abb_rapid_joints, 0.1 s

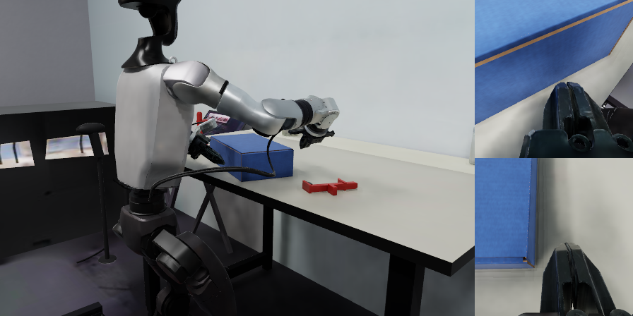R joints -55 -45 22 36 11 14 72, 374 -144 85, 30 68 -67, 94 -32 9, 0. L joints -48 61 -90 -45 -63 10 46, 194 3 39, 55 -61 -56, -74 -67 0, 0. Camera -491 -902 317, 62 75 -23, 77 -64 0
T_ROB_R: MoveAbsJ [-54.9,-44.9,22.2,36.4,11.1,14.4,72.1], vmax, fine, tool0;
T_ROB_R: g_MoveTo 0.0;
T_ROB_L: MoveAbsJ [-48.3,61.1,-90.0,-45.3,-63.4,10.2,46.1], vmax, fine, tool0;
T_ROB_L: g_MoveTo 0.0;

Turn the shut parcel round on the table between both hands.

T_ROB_R: MoveAbsJ [-62.7,-38.0,24.7,55.4,10.0,8.5,76.4], vmax, fine, tool0;
T_ROB_L: MoveAbsJ [-48.5,61.0,-89.9,-46.0,-63.5,10.1,46.5], vmax, fine, tool0;
